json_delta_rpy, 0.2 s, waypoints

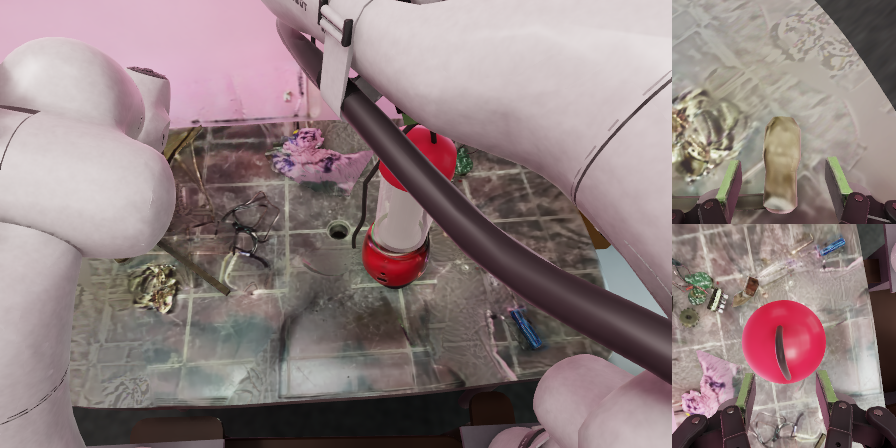R 442 -122 440, -4 -32 -95, -99 10 1, 56. L 477 416 60, -46 34 -82, 61 80 0, 73. Camera 5 9 855, 51 -4 -86, -5 -100 1

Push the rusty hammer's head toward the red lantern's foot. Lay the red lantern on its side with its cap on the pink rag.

{"right": {"position": {"x": 3.1, "y": -11.8, "z": -9.1}, "rotation": {"roll": -1.0, "pitch": 0.0, "yaw": 5.6}}, "left": {"position": {"x": 0.2, "y": 0.0, "z": 0.3}, "grip": 0.80}}
